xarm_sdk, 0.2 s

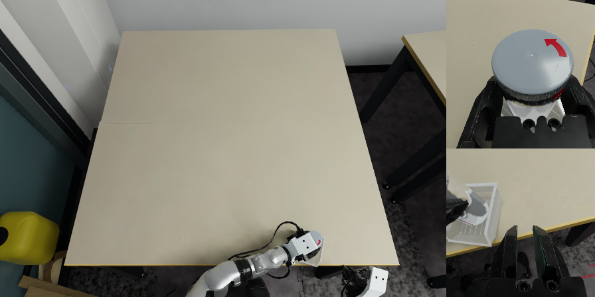R 185 -366 89, 83 -2 -56, -21 -93 -29, 15. L 274 -278 79, 38 -85 -35, -91 -41 1, 53. Camera 79 6 1070, 49 0 -87, -3 -100 -1
right.set_servo_cartesian([185.0, -365.7, 88.9, -152.6, -51.1, -34.9])
right.set_gripper_position(159)
left.set_servo_cartesian([274.4, -277.8, 79.4, 178.9, -69.5, -64.7])
left.set_gripper_position(546)

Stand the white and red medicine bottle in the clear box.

right.set_servo_cartesian([185.0, -365.5, 89.0, -152.5, -51.1, -34.9])
right.set_gripper_position(153)
left.set_servo_cartesian([275.3, -276.8, 73.5, 178.9, -69.2, -64.7])
left.set_gripper_position(417)
